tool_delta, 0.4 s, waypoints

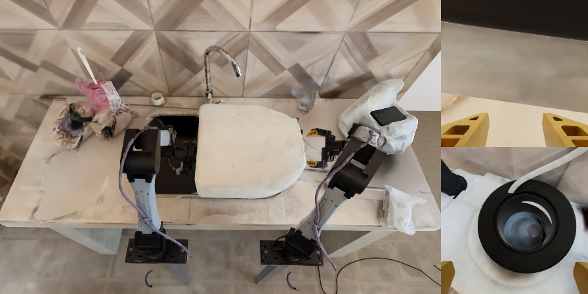R 350 881 552, -70 61 37, -6 46 -88, 93. L -56 917 520, 94 34 -7, 2 14 99, 41. Camera 979, 0 84 54, 100 0 0

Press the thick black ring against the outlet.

R518493476499503495501 L525503452496503511501
